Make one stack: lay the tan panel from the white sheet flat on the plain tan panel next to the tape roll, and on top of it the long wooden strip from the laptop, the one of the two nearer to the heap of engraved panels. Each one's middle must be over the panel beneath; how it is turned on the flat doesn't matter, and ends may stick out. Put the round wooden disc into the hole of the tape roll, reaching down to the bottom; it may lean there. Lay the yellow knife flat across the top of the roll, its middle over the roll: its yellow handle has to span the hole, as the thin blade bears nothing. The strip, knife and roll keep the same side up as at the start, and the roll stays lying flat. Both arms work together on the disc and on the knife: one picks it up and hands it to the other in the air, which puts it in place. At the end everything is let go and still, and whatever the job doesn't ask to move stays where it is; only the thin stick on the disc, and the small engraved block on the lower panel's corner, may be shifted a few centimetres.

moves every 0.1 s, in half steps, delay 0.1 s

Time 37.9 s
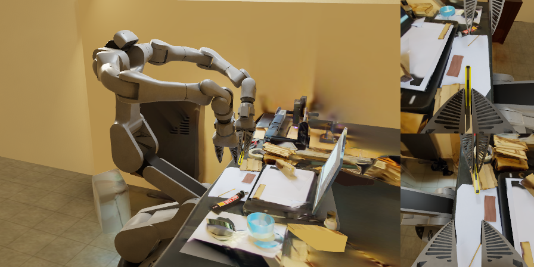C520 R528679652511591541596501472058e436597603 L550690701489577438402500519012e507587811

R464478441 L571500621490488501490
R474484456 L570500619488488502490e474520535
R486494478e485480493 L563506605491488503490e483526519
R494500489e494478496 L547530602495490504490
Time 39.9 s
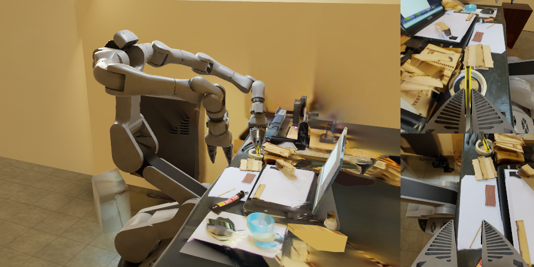C520 R522675643511591540596501472059e429590599 L571698736494571430400499508012e504596814

L500498500498500501517
L501494502500500500515
L501488504
L500476513502500499512
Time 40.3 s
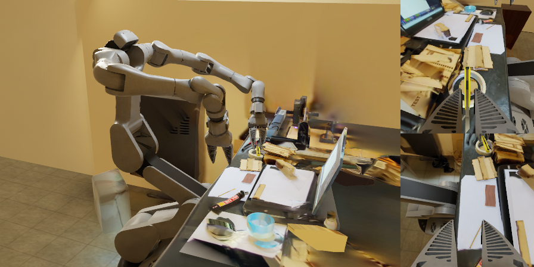C520 R522675644511591540596501472059e429590599 L570698736493570429400499508027e504595815

L500464517502498499512
L492444520508498499526
L486432520514498497521
L483426519516498497513
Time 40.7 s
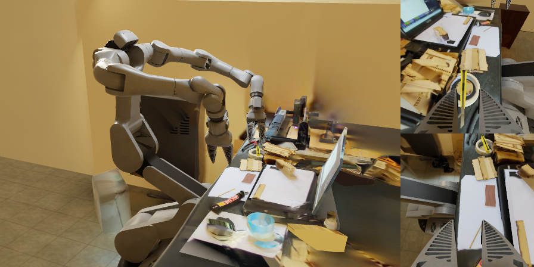C520 R522675644511591540596501472059e429590599 L567690738493573432400498509051e501590820

L480426516518498496505
L485442512516500497500
L490454508512500498500
L496476508506498498500
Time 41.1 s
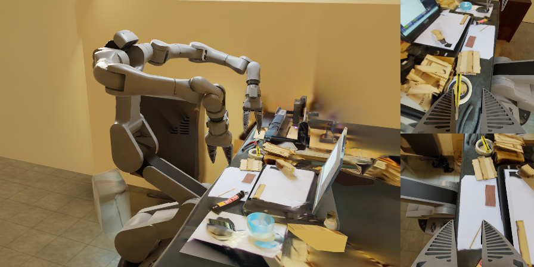C520 R522675644511591540596501472059e429590599 L562677740494580441400499509059e495581826

L504490505
L506498506
L506498504
L506498504
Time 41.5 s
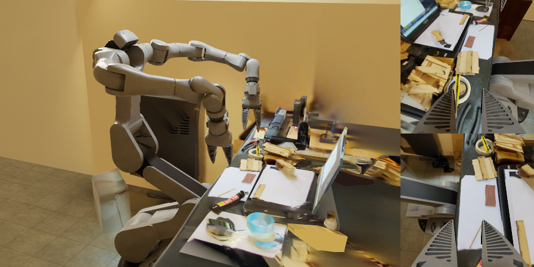C520 R522675644511591540596501472059e429590599 L562676740494581441400499509059e494580827

L506498504
L505498502
hold
hold
hold
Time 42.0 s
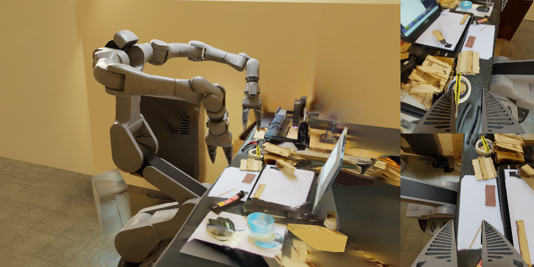C520 R522675644511591540596501472059e429590599 L563676740495581441400500508059e494580827

hold
hold
hold
hold
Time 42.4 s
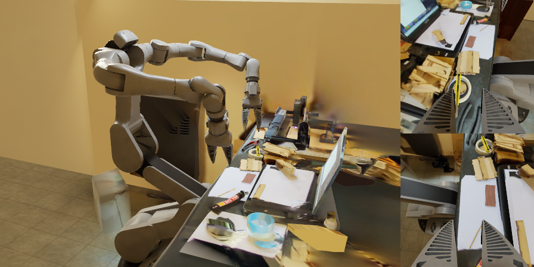C520 R522675644511591540596501472059e429590599 L563676740495581441400500508059e494580827

hold
hold
hold
hold
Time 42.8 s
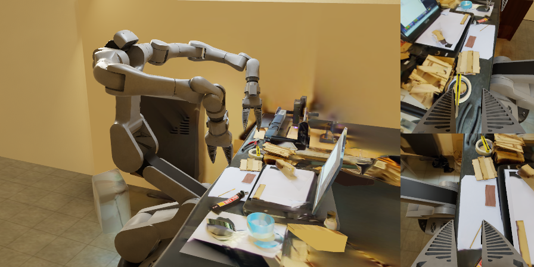C520 R522675644511591540596501472059e429590599 L563676740495581441400500508059e494580827

hold
hold
hold
hold
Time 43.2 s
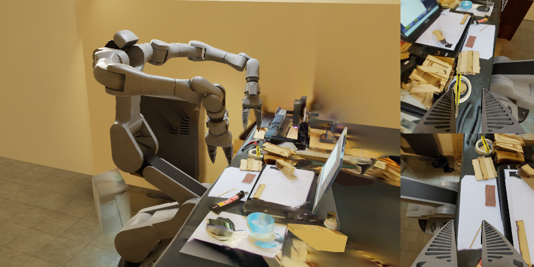C520 R522675644511591540596501472059e429590599 L563676740495581441400500508059e494580827

done
